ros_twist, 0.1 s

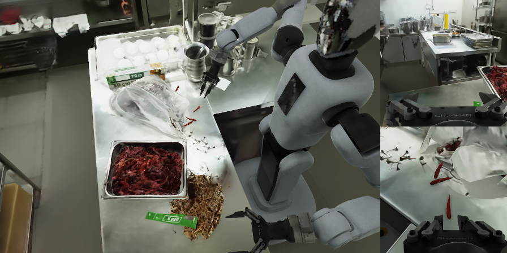R 270 -378 77, 47 33 -82, 58 -82 0, 24. L 424 339 250, 93 -25 -28, -27 -96 -1, 102. Camera 590 505 1091, -16 -56 -81, -96 26 1

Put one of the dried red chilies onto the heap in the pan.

right_twist: {linear: {x: 0.012, y: 0.007, z: -0.050}, angular: {x: 0.07, y: -0.09, z: -0.01}}
right_gripper: {position: 0.024}
left_twist: {linear: {x: 0.000, y: 0.000, z: 0.000}, angular: {x: 0.00, y: 0.00, z: 0.00}}
left_gripper: {position: 0.102}
